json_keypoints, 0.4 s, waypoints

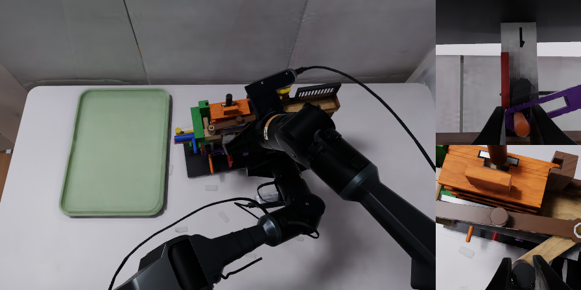R 371 -64 256, 45 19 -87, 40 -92 0, 13. L 405 -128 98, 86 13 -50, -15 99 0, 17. Camera 67 12 864, 41 -1 -91, -1 -100 0
{"right": {"points": [316.6, -87.8, 360.5, 364.4, -49.2, 256.1, 377.7, -79.6, 256.2]}, "left": {"points": [301.8, -143.1, 158.0, 402.0, -109.8, 98.0, 407.3, -146.1, 98.0]}}

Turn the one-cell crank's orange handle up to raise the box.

{"right": {"points": [316.4, -88.4, 359.9, 367.0, -55.3, 255.8, 375.0, -73.7, 255.8]}, "left": {"points": [302.7, -144.3, 158.6, 402.0, -105.6, 98.6, 409.1, -152.1, 98.8]}}
